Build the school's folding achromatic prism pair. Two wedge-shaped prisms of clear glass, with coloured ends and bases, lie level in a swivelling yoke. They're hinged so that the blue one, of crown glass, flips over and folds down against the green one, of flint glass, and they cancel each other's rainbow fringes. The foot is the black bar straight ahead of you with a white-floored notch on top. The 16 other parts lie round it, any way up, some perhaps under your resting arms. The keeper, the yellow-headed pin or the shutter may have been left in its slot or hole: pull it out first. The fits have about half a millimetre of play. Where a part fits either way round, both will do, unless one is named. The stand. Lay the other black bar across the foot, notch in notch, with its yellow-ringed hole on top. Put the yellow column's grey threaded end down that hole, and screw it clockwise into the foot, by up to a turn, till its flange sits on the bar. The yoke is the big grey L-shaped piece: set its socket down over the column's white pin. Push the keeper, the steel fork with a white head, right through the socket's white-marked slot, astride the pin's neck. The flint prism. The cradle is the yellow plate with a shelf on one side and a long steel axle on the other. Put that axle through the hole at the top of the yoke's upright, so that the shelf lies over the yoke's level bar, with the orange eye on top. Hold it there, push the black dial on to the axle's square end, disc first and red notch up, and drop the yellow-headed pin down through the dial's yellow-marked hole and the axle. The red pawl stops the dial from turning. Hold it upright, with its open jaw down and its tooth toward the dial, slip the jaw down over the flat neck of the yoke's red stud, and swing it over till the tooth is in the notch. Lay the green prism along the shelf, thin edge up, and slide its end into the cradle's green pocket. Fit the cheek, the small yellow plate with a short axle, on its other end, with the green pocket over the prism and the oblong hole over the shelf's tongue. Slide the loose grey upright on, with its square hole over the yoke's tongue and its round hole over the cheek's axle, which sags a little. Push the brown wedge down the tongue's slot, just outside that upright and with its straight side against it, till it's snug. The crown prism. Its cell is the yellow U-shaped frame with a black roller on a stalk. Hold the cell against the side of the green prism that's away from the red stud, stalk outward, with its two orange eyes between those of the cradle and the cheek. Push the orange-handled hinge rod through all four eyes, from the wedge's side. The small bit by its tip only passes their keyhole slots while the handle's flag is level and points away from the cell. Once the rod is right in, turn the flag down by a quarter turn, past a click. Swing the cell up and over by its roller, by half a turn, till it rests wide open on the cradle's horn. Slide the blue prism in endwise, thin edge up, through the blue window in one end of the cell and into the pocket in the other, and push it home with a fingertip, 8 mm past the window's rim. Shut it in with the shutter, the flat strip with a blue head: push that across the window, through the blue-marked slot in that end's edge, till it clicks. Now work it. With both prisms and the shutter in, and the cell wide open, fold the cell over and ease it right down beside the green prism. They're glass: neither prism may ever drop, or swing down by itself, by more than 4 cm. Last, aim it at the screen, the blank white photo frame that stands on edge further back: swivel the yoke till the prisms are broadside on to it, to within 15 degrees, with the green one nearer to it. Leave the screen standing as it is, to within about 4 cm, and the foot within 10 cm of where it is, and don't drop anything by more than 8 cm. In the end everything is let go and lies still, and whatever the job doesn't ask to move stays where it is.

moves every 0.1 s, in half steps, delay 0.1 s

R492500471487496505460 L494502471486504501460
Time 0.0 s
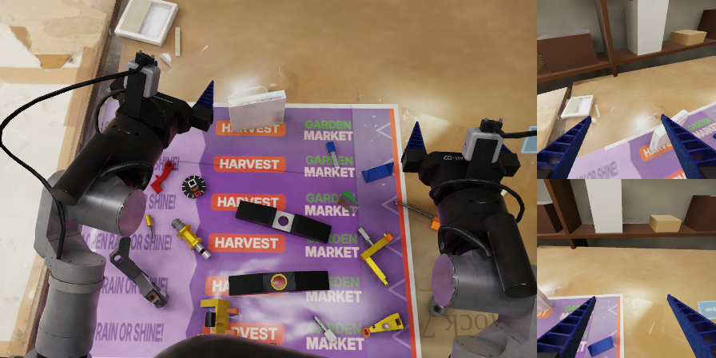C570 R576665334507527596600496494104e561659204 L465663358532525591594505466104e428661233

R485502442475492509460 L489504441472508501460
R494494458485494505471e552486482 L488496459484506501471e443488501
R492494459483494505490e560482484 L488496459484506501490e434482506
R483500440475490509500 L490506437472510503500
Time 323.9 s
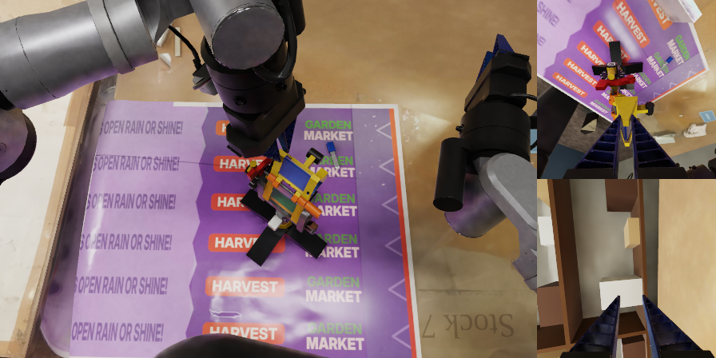C570 R592649361535520591494598481034e597625234 L506652314516598491563497577017e435584292

R496496499495516536500
R496494501494516534500
R496492501494516534500
R494494499494516534500
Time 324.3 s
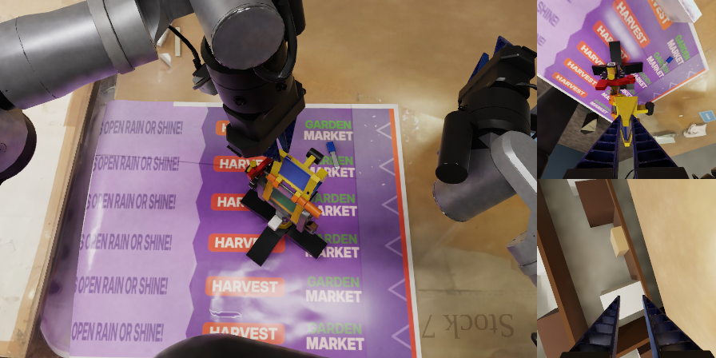C570 R592650361540535585467592478034e595625238 L506652314516598491563497577017e435584292

R496494499494518534500
R489502498492516534500
R485510497490514534500
R470526490490512530500e474518513
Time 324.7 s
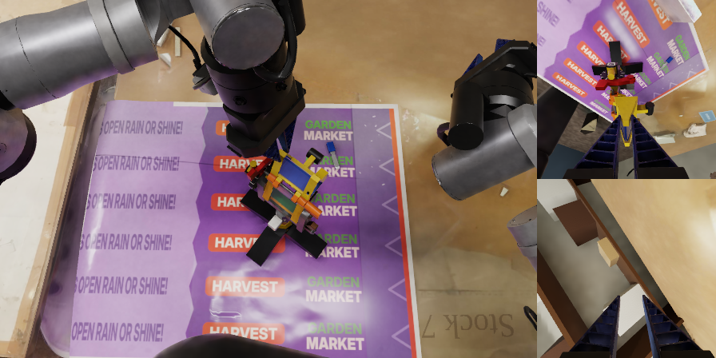C570 R590651359539550577442579478034e592625241 L506652314516598491563497577017e435584292

R457538486490508524500e469528510
R456546484490506522500
R457544486492504520500
R452548485492504520500
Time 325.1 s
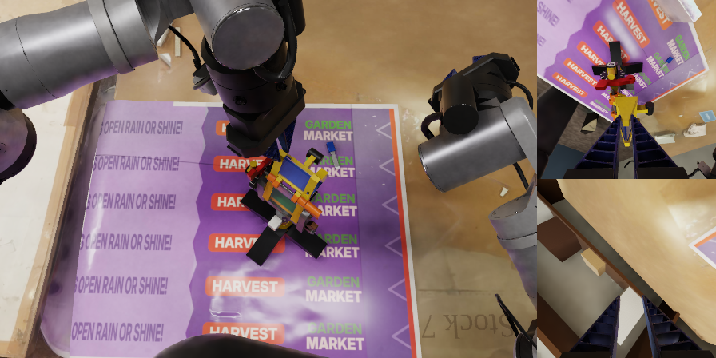C570 R582659356533562571428566477034e587628244 L506652314516598491563497577017e435584292

R452554481488504523500
R469534488492502514500
R470532490494504513500
R457546486491504518500
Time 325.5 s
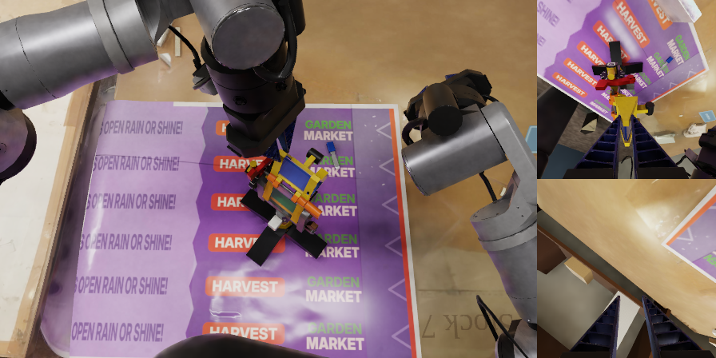C570 R573667353527570567420555475034e583631244 L506652314516598491563497577017e435584292

R450554481488504521500
R469534488492502514500
R467534488492502514500e477520496
R459544485492504520500e471524497
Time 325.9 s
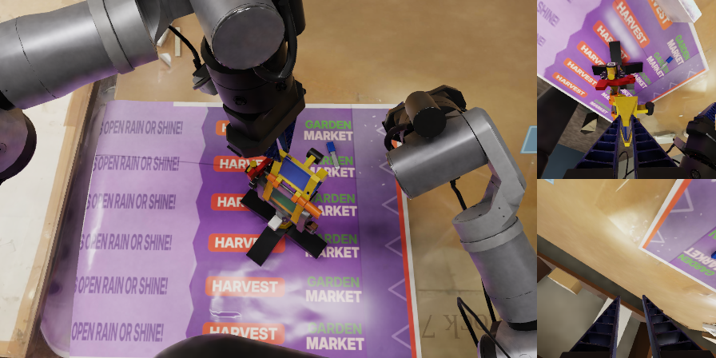C570 R565676350520576561414543474034e580635244 L506652314516598491563497577017e435584292

R450552481490504522500
R470534490492504514500
R468534490492502514500
R457544486491504518500
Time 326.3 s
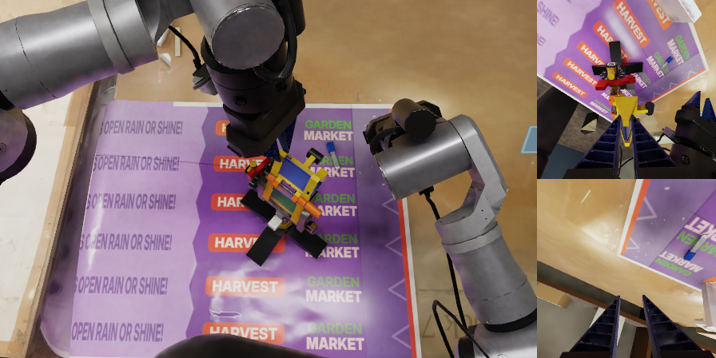C570 R557685347511582556409531473034e575638243 L506652314516598491563497577017e435584292

R450552481490504520500
R467534488492502514500
R470534490493504516500
R455542486492504520500
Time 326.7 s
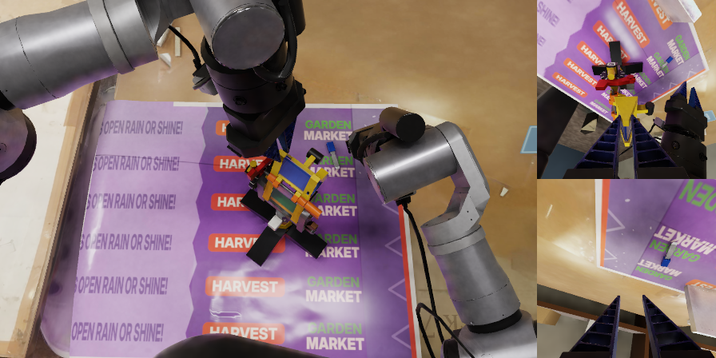C570 R549693344503586551405518474034e571641243 L506652314516598491563497577017e435584292

R452548483489504518500
R467534488492504514500
R477530496496502511500
R482532501498502509500
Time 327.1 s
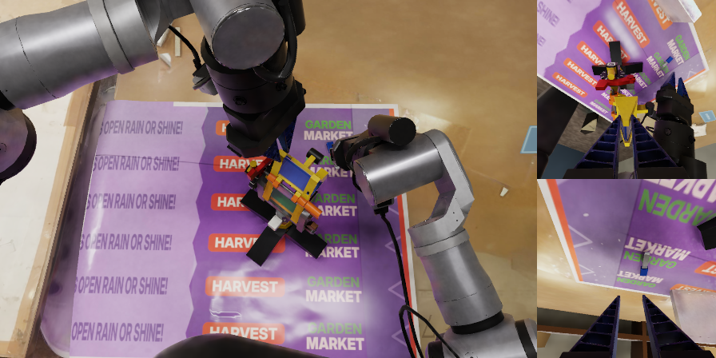C570 R541701341494589546403506475034e567643243 L506652314516598491563497577017e435584292

R484530501497502507500
R484524501497500505500
R486518501497500505500
R488512502
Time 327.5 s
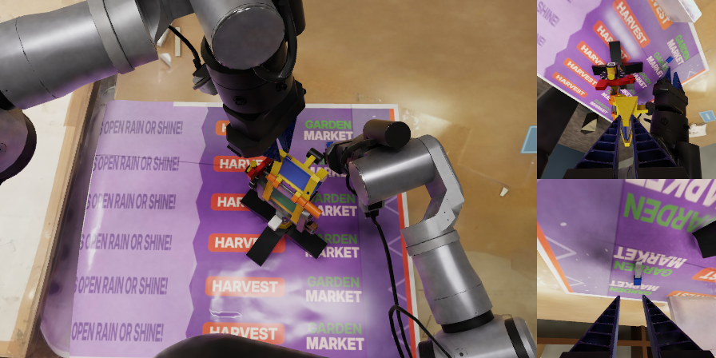C570 R538707341491589544403502476034e565643243 L506652314516598491563497577017e435584292

R491510504499500504500e507492507
R491510504e508490509
R494510503500500502500
R490510502
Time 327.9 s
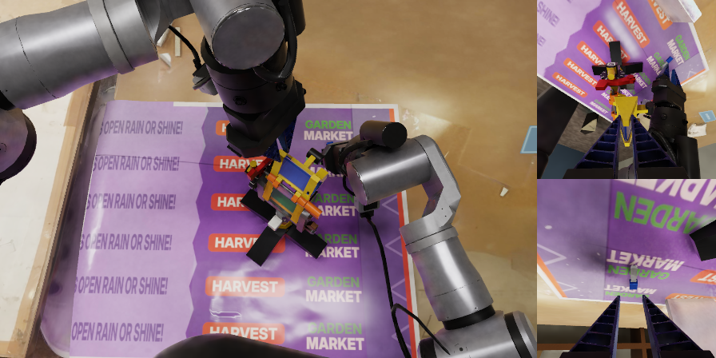C570 R536709342489589543403499477034e565642244 L506652314516598491563497577017e435584292

R492506501
R496502501
hold
hold
